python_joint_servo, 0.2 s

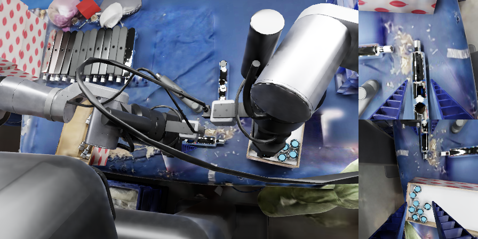R joints -71 -91 51 -132 -112 83 -115, 227 -212 150, -16 22 -96, 98 -5 -17, 48. L joints -89 50 -95 -125 69 40 82, 236 -38 21, -4 -50 -86, -100 9 0, 45. Camera 143 -204 707, 21 30 -93, 6 -96 -29
right.servo_j([-1.237, -1.582, 0.895, -2.298, -1.957, 1.451, -2.014])
right.gripper.move(0.048)
left.servo_j([-1.557, 0.876, -1.652, -2.177, 1.208, 0.693, 1.434])
left.gripper.move(0.045)

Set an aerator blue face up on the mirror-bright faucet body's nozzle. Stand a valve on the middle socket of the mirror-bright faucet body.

left.servo_j([-1.584, 0.912, -1.640, -2.203, 1.256, 0.700, 1.453])
left.gripper.move(0.046)
